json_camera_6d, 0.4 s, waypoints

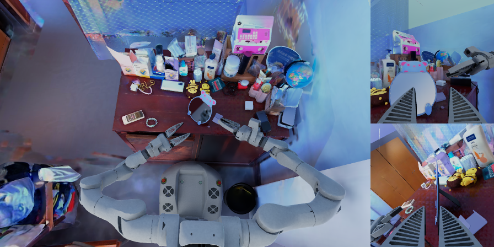R 205 -14 1285, -81 -43 40, 55 -33 76, 24. L -3 33 1281, 84 -53 13, 54 79 -28, 62. Camera 1323, 0 -34 -94
{"right": {"position": [0.205, -0.014, 1.285], "rotation": [0.196, -0.840, -0.506, 0.555, -0.331, 0.763], "gripper": 0.024}, "left": {"position": [-0.003, 0.033, 1.281], "rotation": [-0.049, -0.306, -0.951, 0.543, 0.791, -0.282], "gripper": 0.062}}

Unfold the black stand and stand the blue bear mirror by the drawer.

{"done": true}
